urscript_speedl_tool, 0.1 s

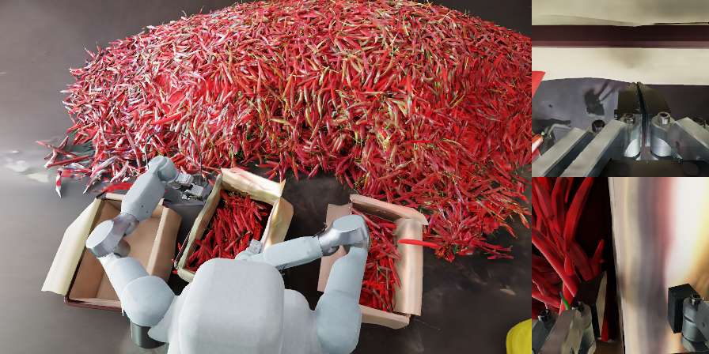R -33 1345 177, 3 99 10, 93 1 -36, 39. L -274 1373 482, 38 92 -12, -32 1 -95, 2. Camera 1537, 2 92 40, 100 -2 0

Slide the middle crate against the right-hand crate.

speedl(in_tool([-0.009, 0.010, 0.067, -0.05, 0.02, -0.01]), a=5) # right
rq_move(183) # right
speedl(in_tool([0.005, 0.012, 0.160, 0.00, 0.00, 0.00]), a=5) # left
rq_move(251) # left
